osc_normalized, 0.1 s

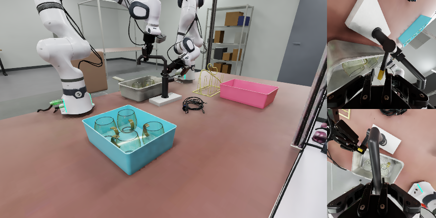R 85 -73 279, -26 -1 -97, 44 -89 -11, 28. L 129 48 177, -19 -90 -38, 69 -40 60, 34. Camera 990 -823 429, -64 65 -40, 71 70 1

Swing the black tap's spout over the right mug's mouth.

[0.000, 0.000, 0.000, 0.000, 0.000, 0.000, 0.36, 0.000, 0.000, 0.000, 0.000, 0.000, 0.000, 0.22]
